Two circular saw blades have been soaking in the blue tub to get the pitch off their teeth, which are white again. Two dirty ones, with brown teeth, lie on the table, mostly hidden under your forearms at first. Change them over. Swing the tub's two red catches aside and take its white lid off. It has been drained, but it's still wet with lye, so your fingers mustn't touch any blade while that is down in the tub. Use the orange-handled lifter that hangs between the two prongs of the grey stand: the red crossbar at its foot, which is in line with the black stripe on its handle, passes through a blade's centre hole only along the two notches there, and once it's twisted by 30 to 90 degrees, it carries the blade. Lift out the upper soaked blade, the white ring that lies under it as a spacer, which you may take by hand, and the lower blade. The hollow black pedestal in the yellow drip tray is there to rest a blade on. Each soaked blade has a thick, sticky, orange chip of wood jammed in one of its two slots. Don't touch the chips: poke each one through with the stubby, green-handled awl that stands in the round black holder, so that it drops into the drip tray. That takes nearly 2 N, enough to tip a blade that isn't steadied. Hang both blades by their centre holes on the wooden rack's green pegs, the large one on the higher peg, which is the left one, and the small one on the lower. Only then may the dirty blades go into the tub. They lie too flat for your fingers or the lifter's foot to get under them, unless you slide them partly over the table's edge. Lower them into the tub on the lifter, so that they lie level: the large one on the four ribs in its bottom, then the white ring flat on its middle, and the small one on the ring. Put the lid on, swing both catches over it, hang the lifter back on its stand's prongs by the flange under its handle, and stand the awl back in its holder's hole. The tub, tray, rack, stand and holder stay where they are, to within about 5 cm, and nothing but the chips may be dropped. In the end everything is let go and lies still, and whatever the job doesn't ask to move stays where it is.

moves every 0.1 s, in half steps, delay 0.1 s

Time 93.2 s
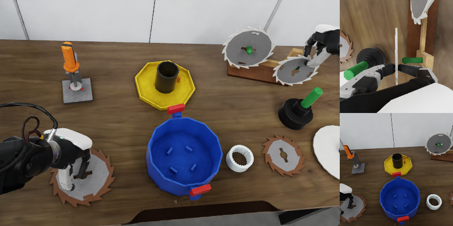C557 R621644391482598494511508599003e632561315 L470673306509588454534541585027e425582264

hold
R504500503 L501504506
R510500503 L502510512
R513500508 L501516510
R513500508e521518495 L504520503
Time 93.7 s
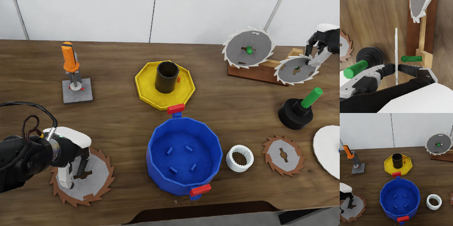C557 R622643391482598495511508599003e632561315 L469673307508589455533540585027e426583264

R507500505e523518495 L504522499
L504522499
R501502510 L504514499
R501504522 L503508496
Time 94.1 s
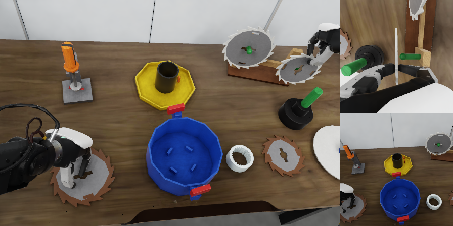C557 R623643392482598494511508599003e635564314 L469677308509589456533540586027e426585266

R502506529 L503506480
R498506530 L505506464
R502506531 L505506450
R502506531e492534511 L510506443
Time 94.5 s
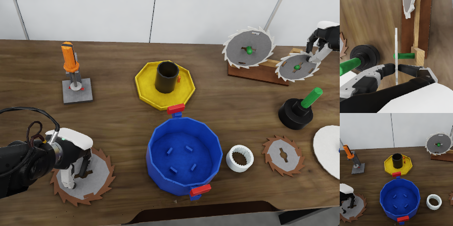C557 R624645397482598494511508599003e633568317 L470677307508590458533537587027e426586265

R502508527e495534509 L510508441
R501512522 L506508440
R500510512 L506508438494500499500e505470507
R497506504 L505510436492500499500e528440550
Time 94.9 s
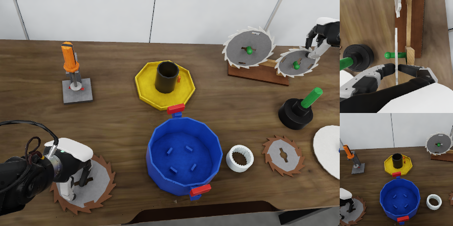C557 R625645401482598495512507599003e632572318 L471676301508591459534536587027e424585261

L503508432489502505500e555428586
L504508428489504505500
R496500501 L503508422487504504500
R496500501 L501508415485504504500
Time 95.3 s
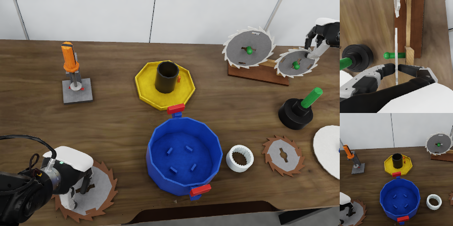C557 R625646401482598495512507599003e632573319 L472676296511592463533532589027e431574272

L501510417483502504500
L500510423483500504500
L498510437483500504500
L495512449485500504500
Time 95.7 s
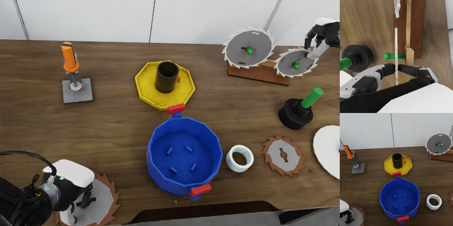C557 R625646401482598495512507599003e632573319 L474676288510592462535532588027e437571280

L495512459487498504500
L495512459487498504500
L495498461487496504500
L495484461487496504500
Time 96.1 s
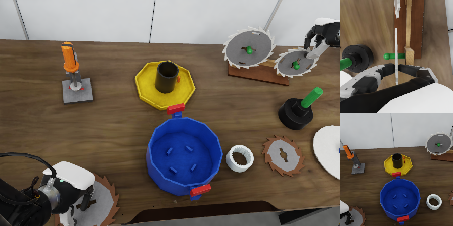C557 R625646401482598495512507599003e632573319 L474676286510592461536533587027e437571280

L496472467489498505500
L500464486
L504474499
L504488501
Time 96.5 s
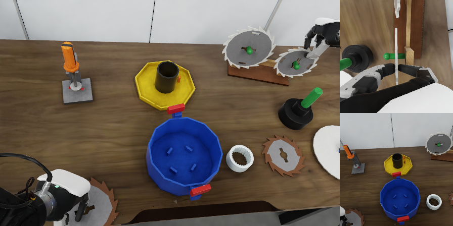C557 R625646401482598495512507599003e632573319 L472672281509589455534540585027e436567277

L505496497
L505498497
L505498497
hold
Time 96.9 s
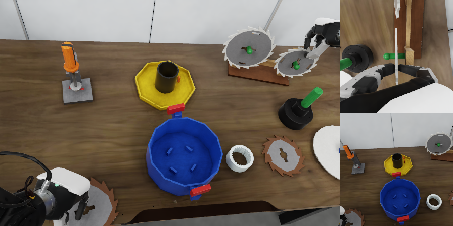C557 R625646401482598495512507599003e631573319 L472671281509589455534540585027e436565276

hold
hold
R500500500500500500533 L495498495497486492500
R500500500500500500533 L487496490492472483500
R500500500500500500520 L474496486489456476500
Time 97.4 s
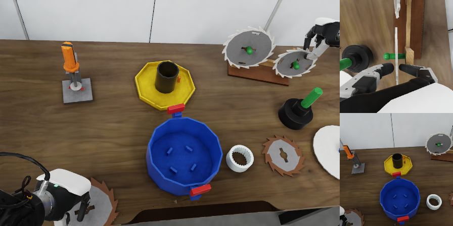C557 R625646402482598495512507599017e631573319 L474670280515587454533540586027e434565273

R500500500500500500506 L466498483487446474500e440512391
R504478501 L466498481486442472500e441518383
R508458501 L466498481486440468500
R512442504 L466500481488442468500
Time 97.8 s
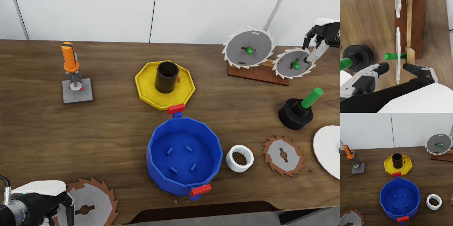C557 R625646401482598494511508599026e631573319 L470669277543578455513544589027e426566258

R513432506 L466502479486442470500e475518420
R518414500500500498500 L471504476484442472500e478520424
R521396495500498498500 L471504476484442472500
R515402478498492500500e531446466 L477506475484444470500
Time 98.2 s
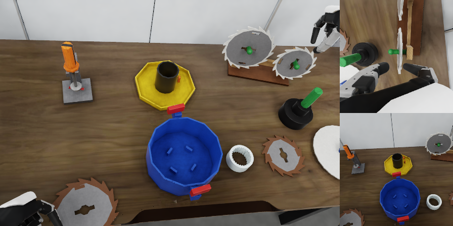C557 R626633401482598492510510599026e633566316 L466668274578558475487553584027e421569243

R509418461496488499500e542448459 L479508473484444470500
R492466426491480505500 L484510472482444469500e490524454
R479504400487472504500 L486512470482444469500e490526452
R470540381482468502500 L490512468484444468500
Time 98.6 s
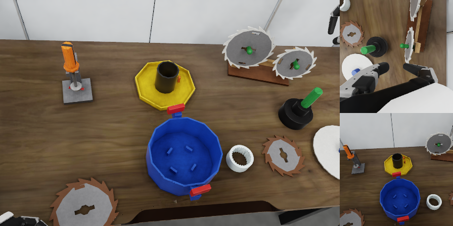C557 R627621392485598487499513599026e640557309 L463668271593537504470566569027e419573236

R471554375482466502500 L494514469482446467500
R467562368480464501500e559502452 L500518468482446467500
R468564366480466501500e557512455 L506518471482446467500
R465562370481468504500 L512520469482444467500
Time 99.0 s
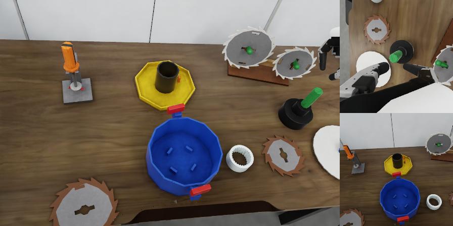C557 R622631368491596472476525594026e650554300 L461670268591519538464579549027e418579228

R465566370479468503500 L516520468483444465500
R469572375480468501500 L522522469483444463500
R472576379482470502500 L524524471483444465500
R476588398484476502500e522546499 L528524474483444465500
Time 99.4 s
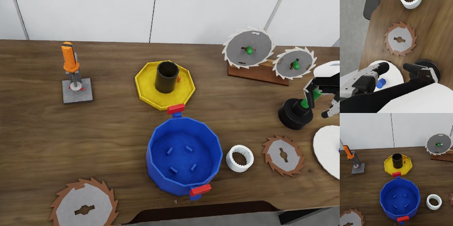C557 R616643345498592461456534583026e656557295 L464673265573505568469591527027e418587216

R482600413486480500500e516560512 L530524476483444463500
R486610438488488500500 L529524480483442465500
R492612453490494501500 L528524484483442465500
R496594471492496501500 L529522494486448468500
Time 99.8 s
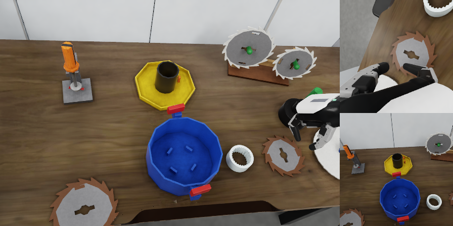C557 R613661332503589455446539574026e658566297 L468676263542499591485599508027e422598203

R501576480494500499500 L528520502488452470500
R503544490 L523512521493468481500
R503518494 L519506537495484489500
R502504498 L512502546499494496500
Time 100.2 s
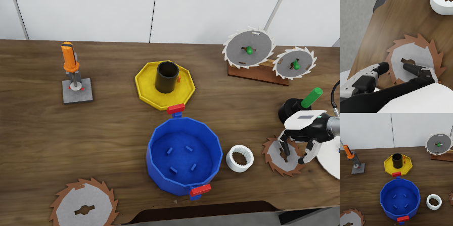C557 R612673328504588452445542572026e656574301 L473680265517502599500600498028e429610192

L509500552e519546496
L509498552e523548495
L509498550
L506500531
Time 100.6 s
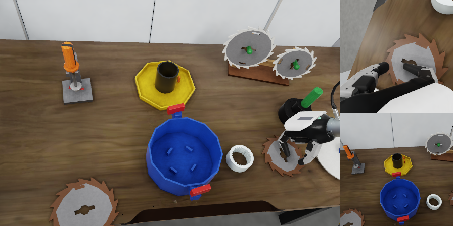C557 R613673328504588452445542573026e657574301 L474680274515502599500600498028e432618193

L506500515e508514499
L504504501e507506493
L503504496
L501506494
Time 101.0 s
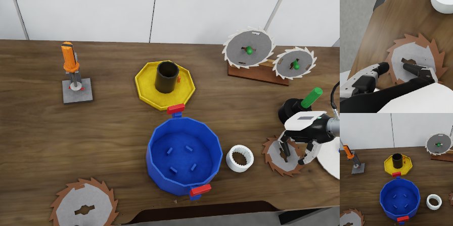C557 R613673328504588452445542573026e657574301 L474679278515500599500600500028e433621194

L501506494
L503504496
L503504496
hold
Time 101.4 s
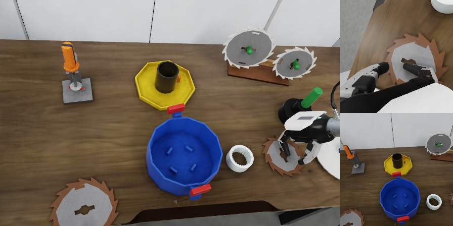C557 R613673328504588452445542573027e657574301 L474679277515501599500600499028e433621194

hold
hold
hold
R497504504 L500498500500500498470
R495510505 L500500500500500500470
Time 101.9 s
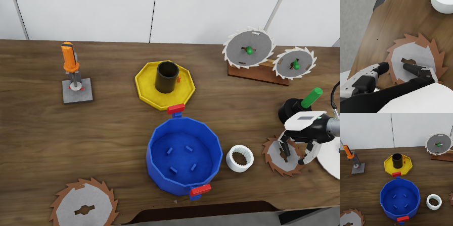C557 R613673328504588452445542573027e656574302 L475680277515501599501600498019e433621193

R497516506 L498500500500500500493
R500518502 Le524516473
R500520500 Le531520466
R500520498
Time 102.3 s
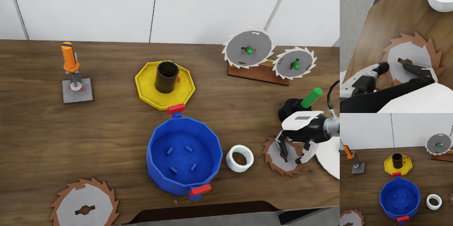C557 R612675329504588453445541573027e655575303 L475680277516502599501600498003e434622192

R500512498
R502508500
R502508484
R504508470
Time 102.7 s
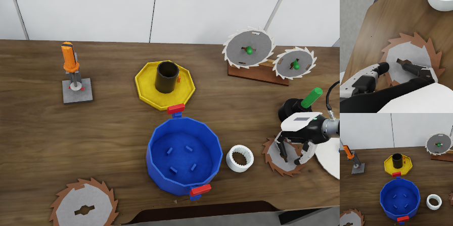C557 R612676329503588453445541573027e655576303 L475680277514502599502600498003e437623189

R506506458 Le530520474
R509506449 Le534522470
R508506443494498501500
R508508443494500499500
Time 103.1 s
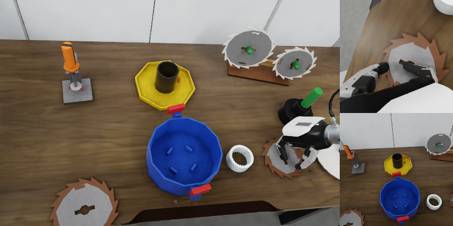C557 R612676326504590456445539574027e657576301 L475680277515502599502600498003e440626187

R508508443
R508506443494500499500e524510475 Le523516483
R508506441492500501500e526510473 Le524516483
R510508439492500501500
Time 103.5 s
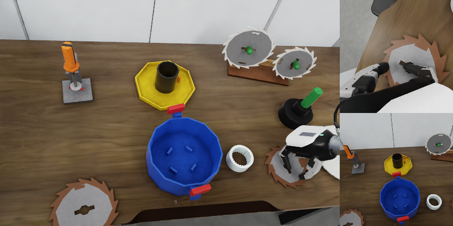C557 R613676318504590456445538574027e661577297 L475680277515502599502600498003e441627185

R510506443494500499500
R508506443494500499500
R508506441494500499500
R508506441492500499500
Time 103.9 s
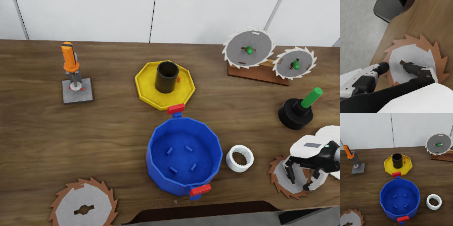C557 R614676311504590456444538574027e664577293 L475680277515501599502600498003e443628184

R508506441492502499500 Le513510492
R508506441492502499500e522514469 Le513510492
R508506439492500499500e525514465
R510508439492502499500
